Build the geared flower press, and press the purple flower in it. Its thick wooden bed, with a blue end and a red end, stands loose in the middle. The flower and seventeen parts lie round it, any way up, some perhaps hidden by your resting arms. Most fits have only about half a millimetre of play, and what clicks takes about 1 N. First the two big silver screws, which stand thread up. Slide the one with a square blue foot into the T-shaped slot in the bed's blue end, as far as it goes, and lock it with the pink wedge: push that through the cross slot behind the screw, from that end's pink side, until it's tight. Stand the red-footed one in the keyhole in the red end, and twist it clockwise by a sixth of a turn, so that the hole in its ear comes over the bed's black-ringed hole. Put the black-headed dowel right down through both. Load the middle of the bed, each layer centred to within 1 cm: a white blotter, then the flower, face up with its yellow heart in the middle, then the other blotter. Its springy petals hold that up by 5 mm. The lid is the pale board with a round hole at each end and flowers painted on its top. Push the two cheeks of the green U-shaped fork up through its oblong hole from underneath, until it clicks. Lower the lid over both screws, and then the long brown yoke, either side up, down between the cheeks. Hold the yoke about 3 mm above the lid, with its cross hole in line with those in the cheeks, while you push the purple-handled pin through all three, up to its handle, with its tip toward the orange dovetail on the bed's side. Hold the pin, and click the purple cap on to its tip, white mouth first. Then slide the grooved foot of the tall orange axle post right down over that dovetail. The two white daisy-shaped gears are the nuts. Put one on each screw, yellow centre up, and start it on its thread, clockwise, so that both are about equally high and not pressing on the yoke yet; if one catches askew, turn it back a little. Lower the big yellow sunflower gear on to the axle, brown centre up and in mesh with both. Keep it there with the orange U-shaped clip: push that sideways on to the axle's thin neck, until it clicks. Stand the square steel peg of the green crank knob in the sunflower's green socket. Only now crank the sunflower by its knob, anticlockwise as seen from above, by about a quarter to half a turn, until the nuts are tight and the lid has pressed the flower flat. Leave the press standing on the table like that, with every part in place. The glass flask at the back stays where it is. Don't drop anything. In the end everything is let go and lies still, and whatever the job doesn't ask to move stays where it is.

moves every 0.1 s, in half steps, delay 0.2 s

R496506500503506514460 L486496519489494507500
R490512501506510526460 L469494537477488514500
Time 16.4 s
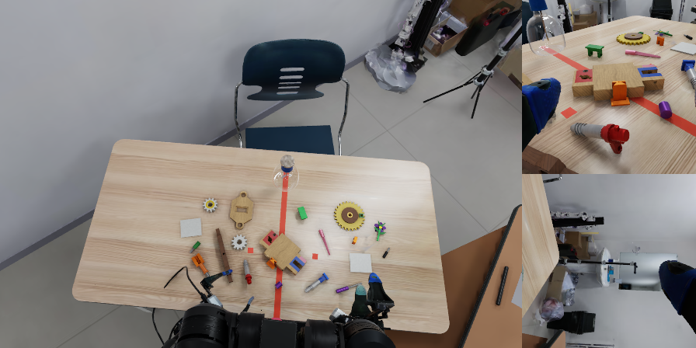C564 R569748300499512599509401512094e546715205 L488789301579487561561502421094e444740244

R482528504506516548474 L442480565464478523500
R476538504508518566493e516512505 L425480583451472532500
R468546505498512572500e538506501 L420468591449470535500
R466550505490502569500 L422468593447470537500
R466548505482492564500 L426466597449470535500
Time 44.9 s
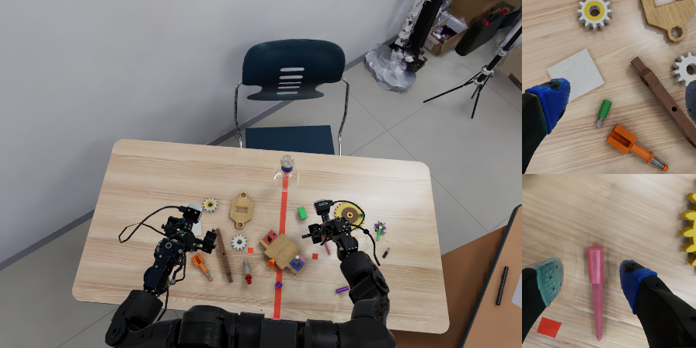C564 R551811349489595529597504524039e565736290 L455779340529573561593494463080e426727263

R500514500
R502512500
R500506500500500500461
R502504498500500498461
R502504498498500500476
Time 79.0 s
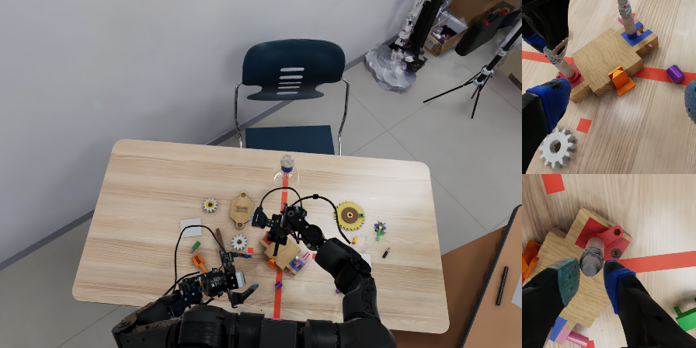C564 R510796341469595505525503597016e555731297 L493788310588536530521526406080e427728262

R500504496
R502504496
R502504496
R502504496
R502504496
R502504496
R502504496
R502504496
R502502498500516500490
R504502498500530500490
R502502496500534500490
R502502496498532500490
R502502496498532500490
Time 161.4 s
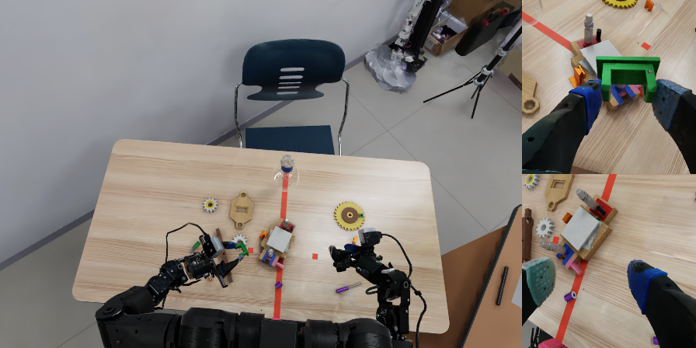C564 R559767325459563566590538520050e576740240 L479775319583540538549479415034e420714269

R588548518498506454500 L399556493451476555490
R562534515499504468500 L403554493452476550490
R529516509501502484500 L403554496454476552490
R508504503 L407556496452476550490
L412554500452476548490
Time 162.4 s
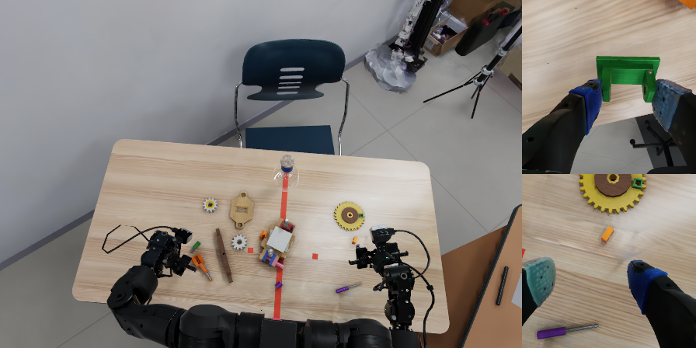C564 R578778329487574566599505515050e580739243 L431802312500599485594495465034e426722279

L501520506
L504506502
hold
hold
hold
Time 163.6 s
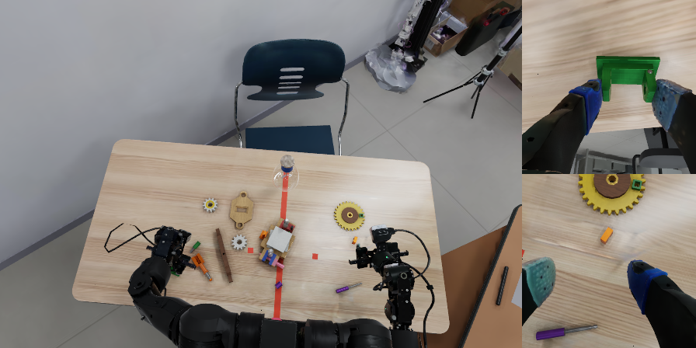C564 R579778329487574566599504515050e580739244 L430808313496598480594497467034e433728285

L502504502
L502504502
L502504502
L502504502
L502504502
L502504502502500500524
L502504502502500500524
L502504500502500498520
L500502496
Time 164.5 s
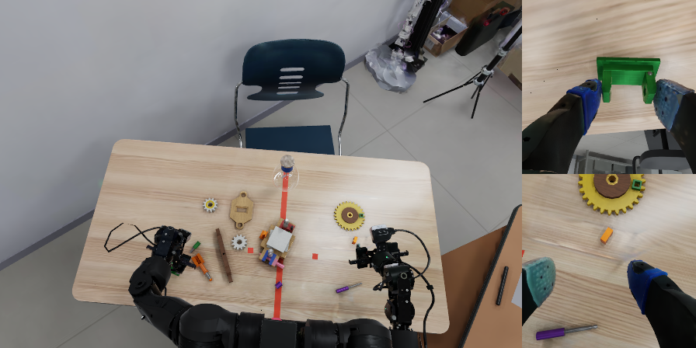C564 R579778329487574566599504515050e580739244 L430808313496598481594497467054e433728286

L498500496
hold
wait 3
L502480504
L503458508502498502500
L520454522510494499500
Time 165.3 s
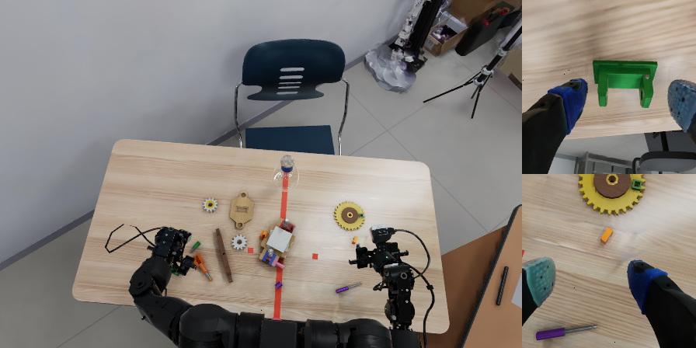C564 R579778329487574566599504515050e580739244 L430808313496598480594497466057e433728285

L535460531516494497500
L566474546527494492495
L587484557535490491495
L600492561537490489500
L606496563537490487500
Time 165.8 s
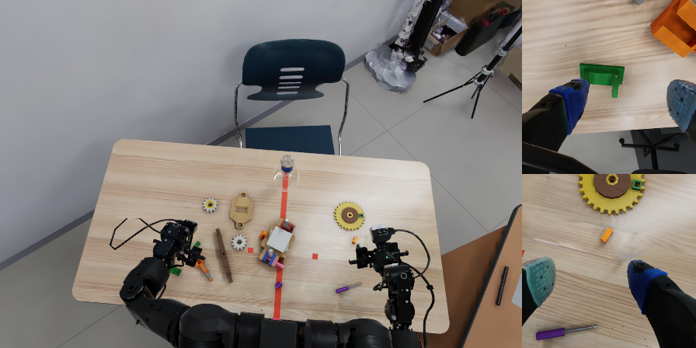C564 R579778329487574566599504515050e580739244 L442800322500600499597500474053e431726284

L610496565539490487500
L612496564539490487500
L612496562539490487500
L610498561539488487500
L597508552531492487500
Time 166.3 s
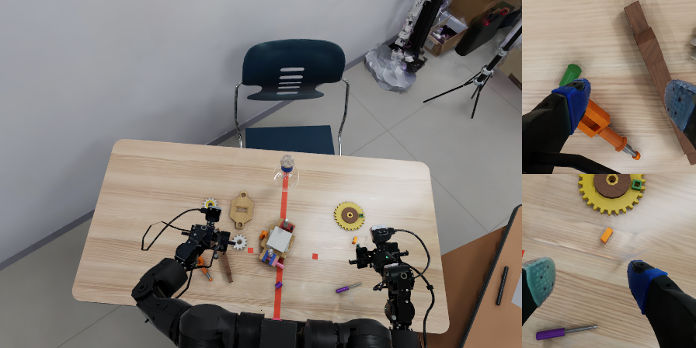C564 R579778329487574566599504515050e580739244 L467800339506594534599499486053e437733285

L584518545525494490500
L553520533516494495500
L540516521508498495500
L519508512
L508502505
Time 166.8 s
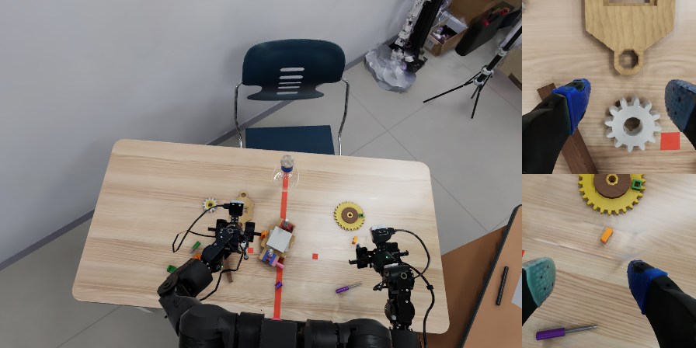C564 R579778329487574566599504515050e580739244 L484805348510585552599494491053e448740287

L502496504
L500496504
L500498504
L500498504
L500496504
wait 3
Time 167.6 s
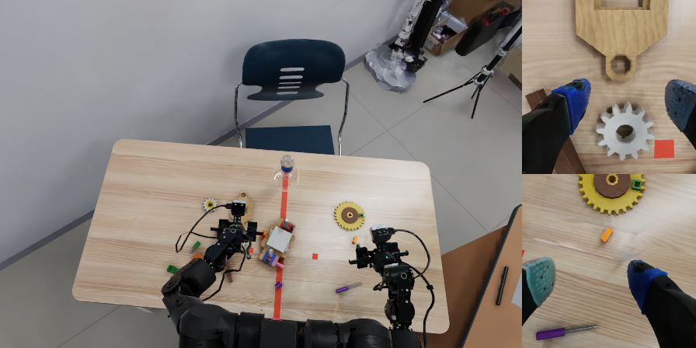C564 R579778329487574566599504515050e580739244 L484805349510584553599494491053e450741288

L500506502
L500512504
L500514504
L500514504502500498500
L500514504
L498516502
L500518502
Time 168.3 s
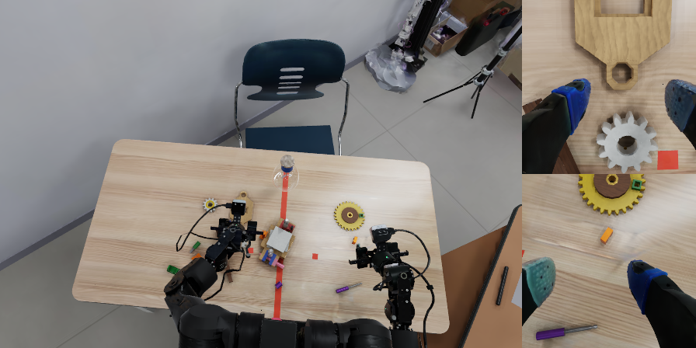C564 R579778329487574566599504515050e580739244 L484807351511583554599494490053e452741288

L502516504
L502512504
L502510504
L502514504
L502514504
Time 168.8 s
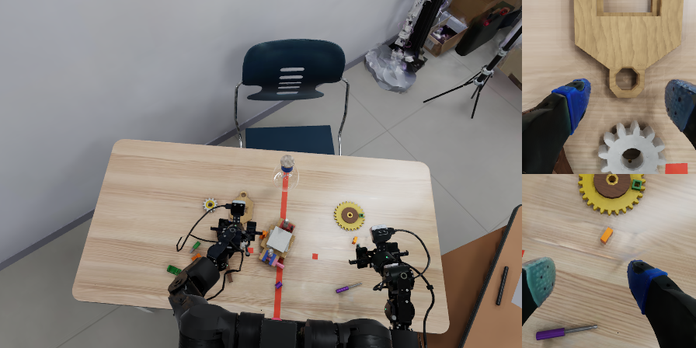C564 R579778329487574566599504515050e580739244 L484811352510584554599494490053e454742289

L502510502
L502508502
L502510502
L502506500500498500460
L502502498500498498460
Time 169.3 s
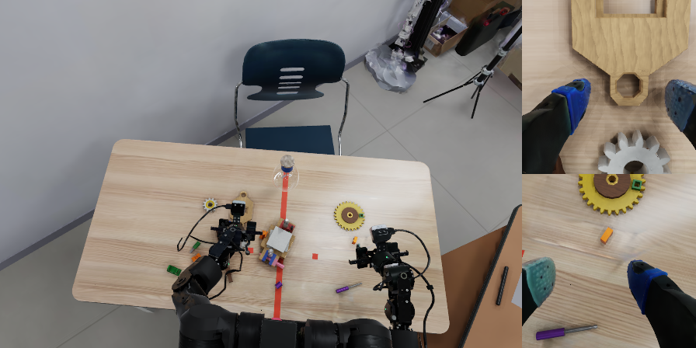C564 R579778329487574566599504515050e580739244 L484814353510583554599494490053e456742290

L502502498500500498462
L500502498500500500475
L500502498500500500475
L500502498500500500475
hold
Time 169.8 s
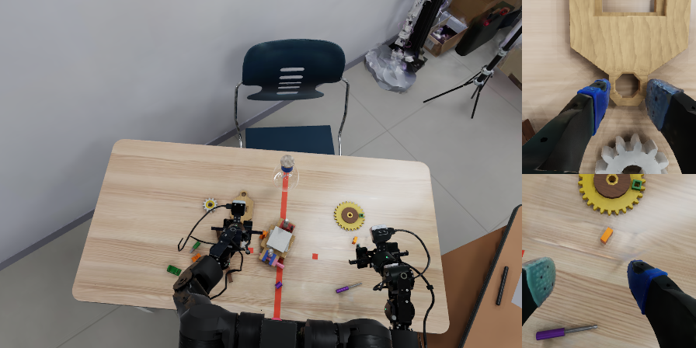C564 R579778329487574566599504515050e580739244 L484813353511583555599493491026e454742289

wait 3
L494480497502506504490
L487458493507510507490
L481446494521524514490
L477444492530534519490
L480450480536544525490
L484450479542550526490
L490454477543550528490
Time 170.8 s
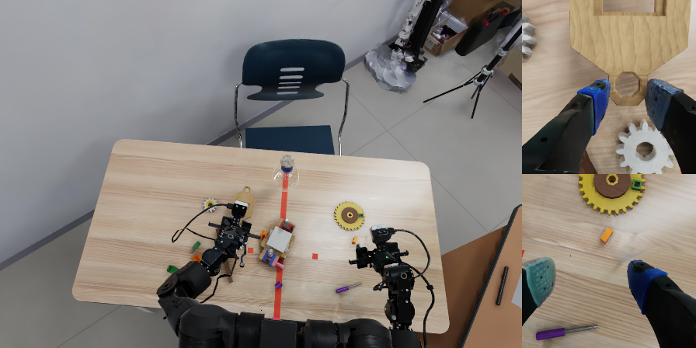C564 R579778329487574566599504515050e580739244 L481801352516571568594509468026e444739284

L492454477541550529490
L504452476542550526490
L506450477543550528490
R483486493500492504486 L516450477543550528490
R467470489503484506486 L518446480544550526490
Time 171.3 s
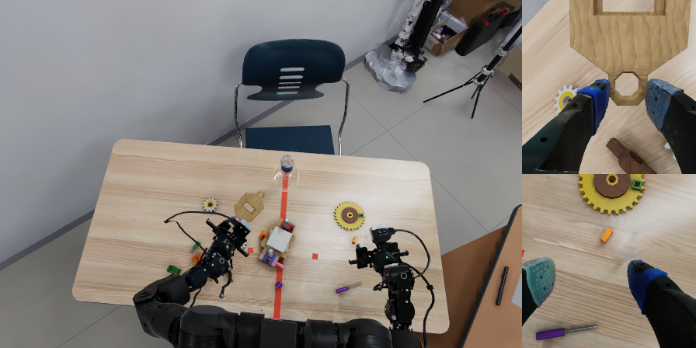C564 R579778329487574566599504515050e580738243 L480790349537546580565548442026e433732279

R438446483507468507492 L524448480544550526490
R422434477509460509500 L526448480547550528490
R405434472513452511500 L536446481546550526490
R397444469513450513500 L540446480546550526490e492490495
R393458469513448515500 L546444480546550526490e494492497
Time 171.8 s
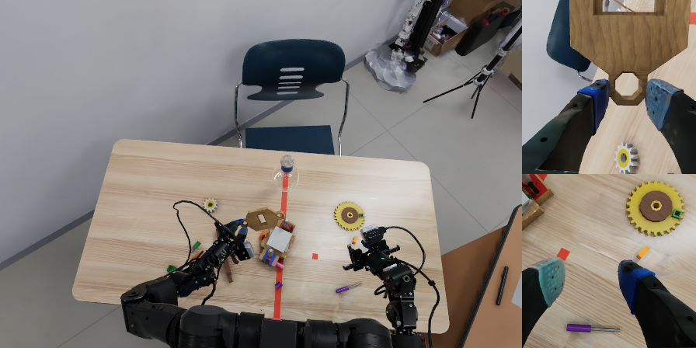C564 R562765325462567564590510543037e582736242 L486777345565527571523583448026e428726278

R389468472514446517500 L548446480544548524490
R398490479511454513500e516492521 L560448475544550524490
R409504490511462511500e515496529 L570442478546550524490
R437518494505476506500 L561452483536540517490
R462518501502488504500 L545460492527528510490
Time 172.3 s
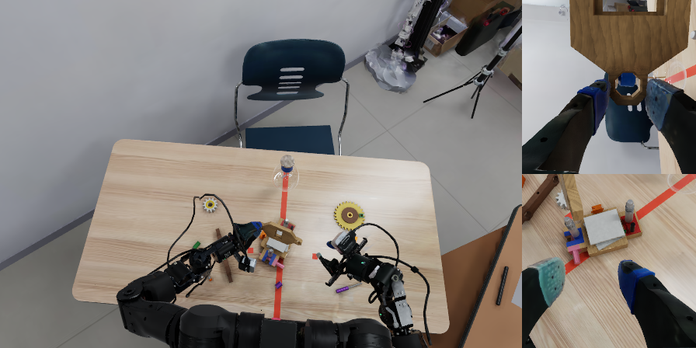C564 R537759319431554548562512577037e585735243 L500764341587522545484597484026e427724280

R482508502502494502500e505498512 L526478498514514505490
R492502501e513490507 L512490499506504501490
L504496500e501508494
hold
hold
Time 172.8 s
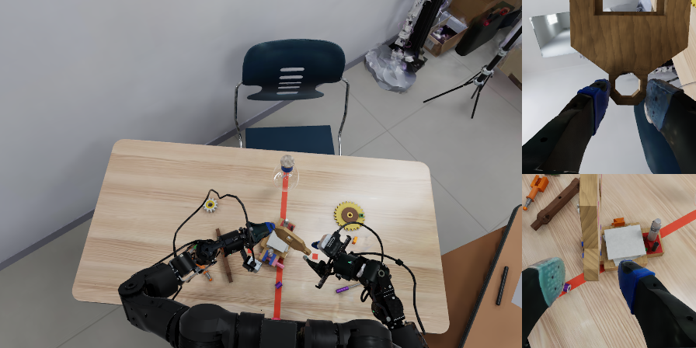C564 R532761319427553544557512581037e585735246 L506758341590522536477597499026e428723283

hold
hold
hold
hold
hold
